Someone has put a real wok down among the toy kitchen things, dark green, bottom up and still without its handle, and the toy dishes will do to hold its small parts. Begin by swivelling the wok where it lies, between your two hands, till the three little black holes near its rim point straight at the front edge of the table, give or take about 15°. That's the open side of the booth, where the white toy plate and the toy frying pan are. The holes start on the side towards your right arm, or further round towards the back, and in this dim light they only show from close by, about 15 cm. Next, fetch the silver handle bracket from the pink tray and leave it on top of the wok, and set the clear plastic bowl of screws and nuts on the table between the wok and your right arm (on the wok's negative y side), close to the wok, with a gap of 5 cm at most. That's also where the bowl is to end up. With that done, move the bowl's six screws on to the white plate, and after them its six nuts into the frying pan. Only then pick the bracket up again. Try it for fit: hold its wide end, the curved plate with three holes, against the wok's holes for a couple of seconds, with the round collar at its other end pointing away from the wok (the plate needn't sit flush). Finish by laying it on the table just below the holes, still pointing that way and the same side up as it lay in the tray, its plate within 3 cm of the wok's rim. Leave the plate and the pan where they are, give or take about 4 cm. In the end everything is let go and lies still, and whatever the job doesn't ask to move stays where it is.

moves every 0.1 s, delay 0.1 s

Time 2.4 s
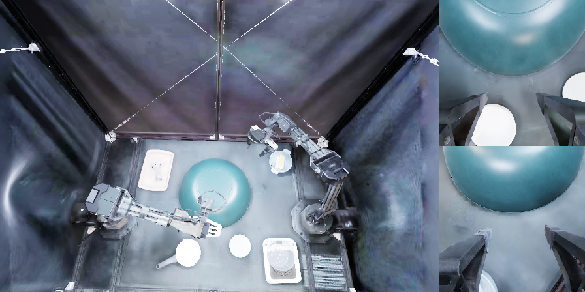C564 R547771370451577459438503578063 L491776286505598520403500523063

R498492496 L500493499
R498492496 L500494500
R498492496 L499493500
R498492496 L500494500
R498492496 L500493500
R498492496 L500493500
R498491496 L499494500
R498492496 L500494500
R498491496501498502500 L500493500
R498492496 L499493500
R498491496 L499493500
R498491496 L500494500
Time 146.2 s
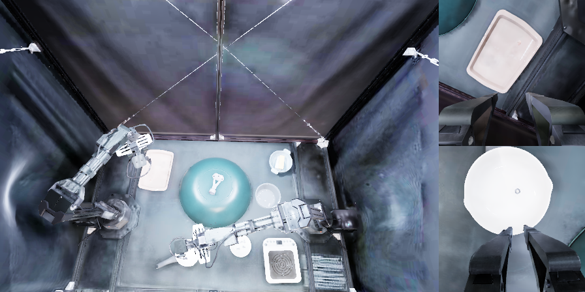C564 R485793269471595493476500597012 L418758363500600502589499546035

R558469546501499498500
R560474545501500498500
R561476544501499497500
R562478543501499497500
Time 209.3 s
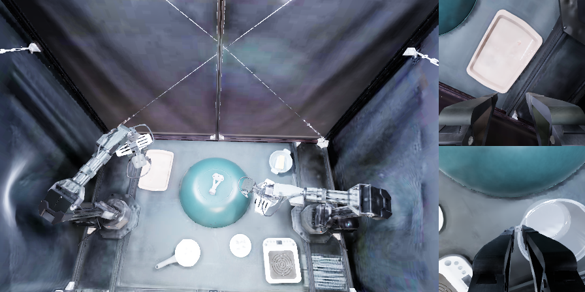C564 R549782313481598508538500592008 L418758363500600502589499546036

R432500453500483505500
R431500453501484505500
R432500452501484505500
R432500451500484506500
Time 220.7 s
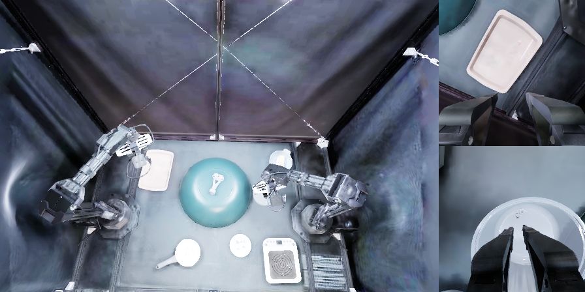C564 R568797323511595471402505481010 L418758363500600502589499546036

R498497502501508501500
R499504501501504501500
R499504501
R501502499
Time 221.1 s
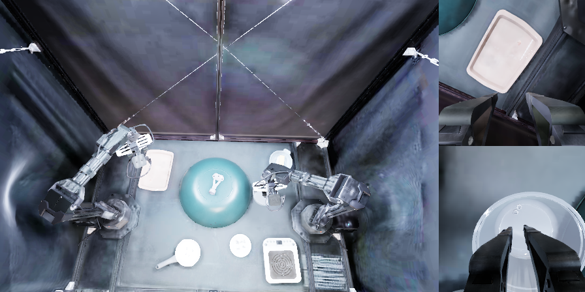C564 R567796324507596472401505490012 L418758363500600502589499546036

R502501499
hold
R502501498
R501500499
R503506498498504499500
R505511496498507499500
R506518494498507498500
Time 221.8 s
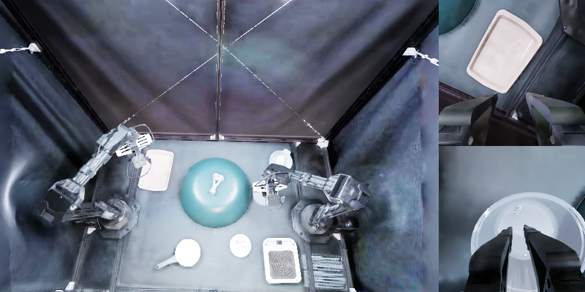C564 R567797324507596472400505492012 L418758363500600502589499546036

R505522494498505498500
R504519494499503499500
R503513495
R502509496
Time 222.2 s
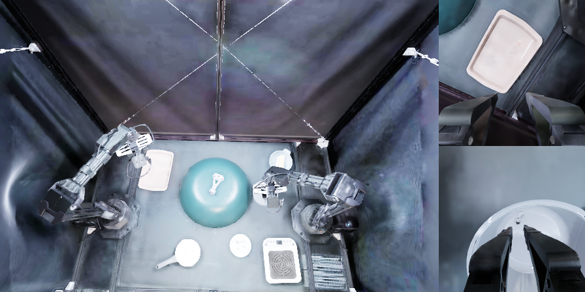C564 R569803322506596471400505497012 L418758363500600502589499546036

R502508495
R501505496
R502504496
R502502496
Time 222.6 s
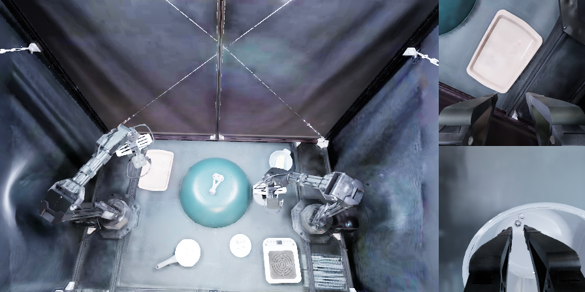C564 R569805322506596472400505498012 L418758363500600502589499546036

R502502496
R502502496
R501501497
R501501497
R502501497
R501501497
R502501497
R502501496
R502501497
R502501497
R501501497
R501501496
R501501497
R501501497
R502501496
R502501497
R502501497
R501501497
R501501497
R502501497
R502501497
R501501497
R501501496
R501501494
R501502493
R501502493
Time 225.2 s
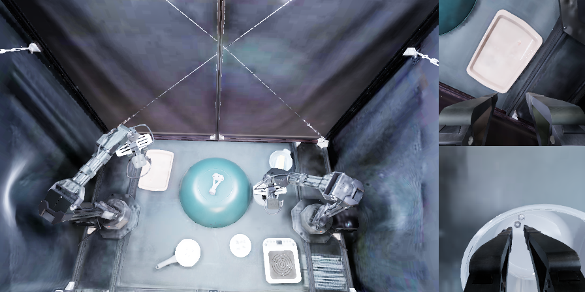C564 R569806322506596471400505498012 L418758363500600502589499546036

R502502494
R502501495
R502502495
R502501496
R502501496
R502501496
R502501496
R502501496
R502501495
R502501496
R502501496499500499495
R502502496499499499495
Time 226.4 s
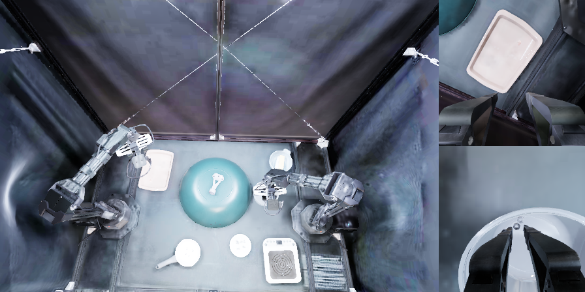C564 R569806321506596471400505498011 L418758363500600502589499546036

R502501496499500499495
R502501497499500499495
R502501497499500499495
R502501497499500499495
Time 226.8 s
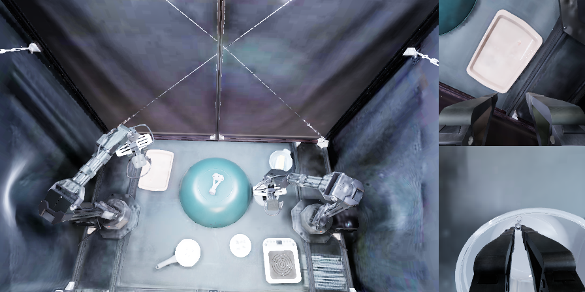C564 R569806321505596471400505498006 L418758363500600502589499546036

R502501498499500499506
R502501497
R503501497
R503501497
R503501497
R502501498
R503502497
R502501498
R502501497
R503501497
R503501498
R502501498
R503501497
R502501497
R502501497
R503502497
R503502497
R502501498
R502501497
R503501497
R503502497
R502501497
R502501497
R503501497
R503501497
R503501497
R503495499
R501488502
R497465509
R491443518
R486435519501502502500
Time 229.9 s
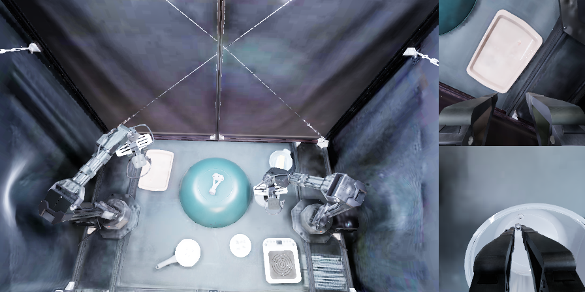C564 R569800321508595469400508497006 L418758363500600502589499546036

R483435516501504502500
R466456495501512502500
R451475476501519503500
R439488459500522504500
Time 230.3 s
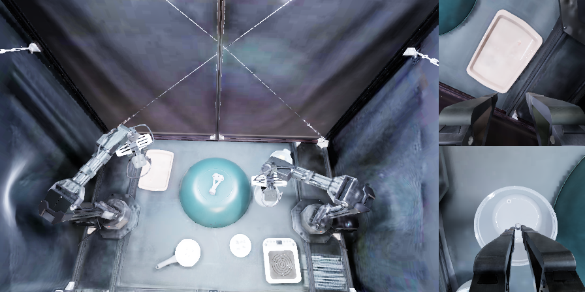C564 R562783322505595469401508509006 L418758363500600502589499546036

R433496451499523504500
R432498450499525505500
R431499450500525505500
R430497450500525506500
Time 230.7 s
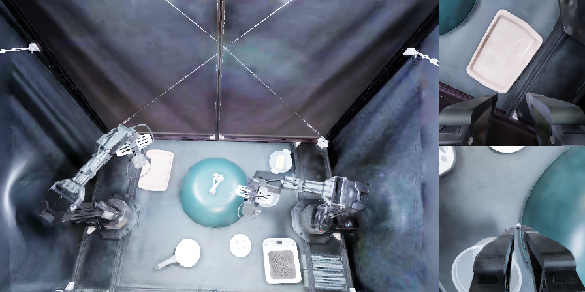C564 R541782306494595470408507539006 L418758363500600502589499546036

R430497450499525506500
R430497450499525506500
R431496451500526505500
R430496451500525506500
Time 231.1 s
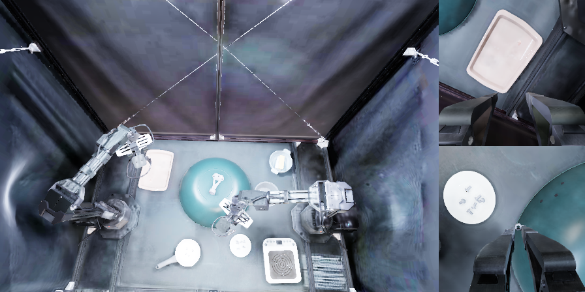C564 R518784289482595475427505568006 L418758363500600502589499546036

R430495449500524506500
R429493449500524507500
R430493449500525507500
R436496454500522507500
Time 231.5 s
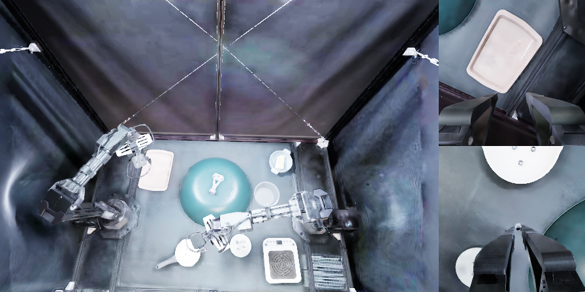C564 R496787272473595483455503589006 L418758363500600502589499546036

R443499459500518506500
R460511476500510505500
R473521489500504505500
R482520497500501505500
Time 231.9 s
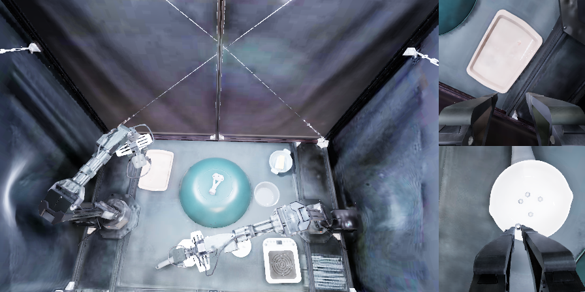C564 R481794259469595490473501596006 L418758363500600502589499546036

R485516498500500505500
R488508499499500505500
R491503501499500504500
R493501500500500504500
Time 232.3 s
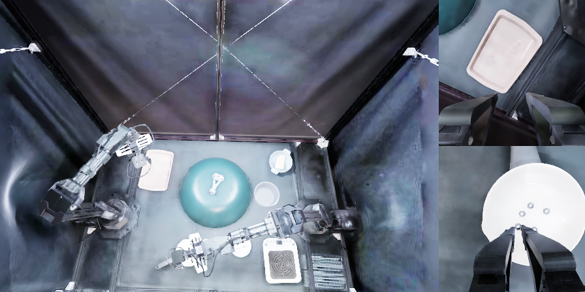C564 R478803259468594491473500596006 L418758363500600502589499546036

R494500501500501503500
R494497501500500503514
R495495501500500503505
R496495500
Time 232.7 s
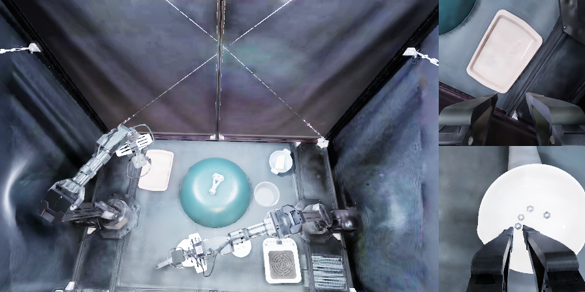C564 R478805259466594491474500596012 L418758363500600502589499546036

R496495499
R496494500
R496495500
R496494500
R496494500
R496495500
R496494500
R495493501
R496495500
R496494500
R498487501
R501480502
R509463503
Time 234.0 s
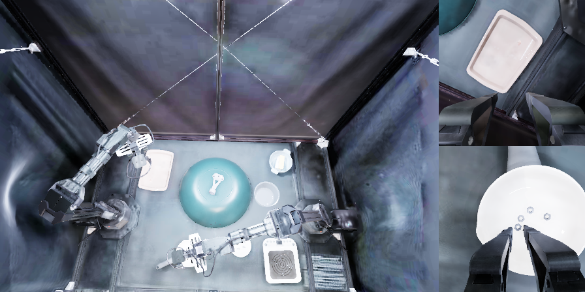C564 R478805259466594491473500596011 L418758363500600502589499546036

R513444505
R520437513499495504500
R527439519499489505500
R539455533499480504500
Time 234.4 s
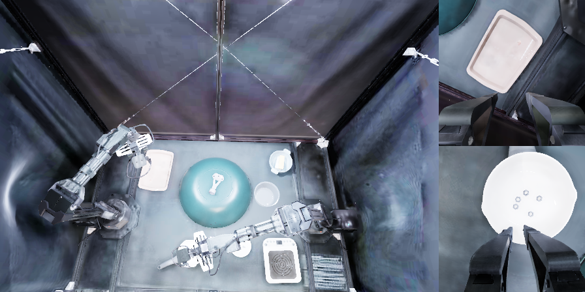C564 R486795261470595490468500595011 L418758363500600502589499546036

R547466545499474503500
R552475550500472503500
R554477550500471503500
R555479548500471502500
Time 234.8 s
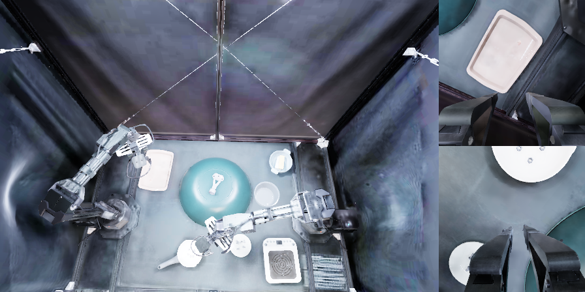C564 R505789275476595480437500578011 L418758363500600502589499546036

R556482546499471501500
R556483548500471501500
R557485548500471501500
R558486548500471501500
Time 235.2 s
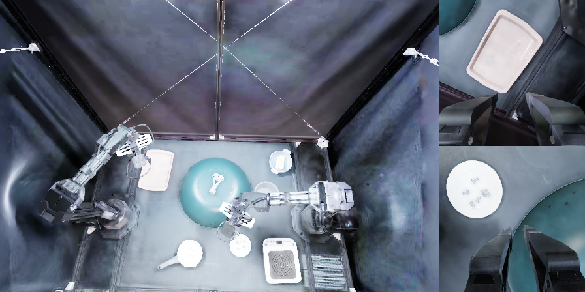C564 R526785291487595472411502546011 L418758363500600502589499546036

R558487548501471501500
R559489548501471500500
R559490548502470499500
R558491548502471499500
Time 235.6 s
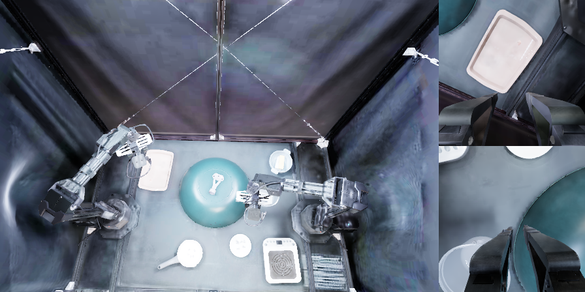C564 R547783307499595469400502508011 L418758363500600502589499546036

R559493547502471499500
R542506534502480500500
R526519522502489500500
R511525510501495500500
